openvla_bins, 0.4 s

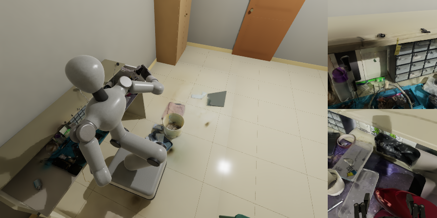R -433 -266 1661, -80 46 37, -13 -75 65, 69. L -763 211 1363, -74 -16 65, 60 -60 53, 69. Camera 1236, 0 -66 -75

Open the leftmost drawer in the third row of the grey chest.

128 128 128 128 128 128 255 149 103 137 132 124 130 255
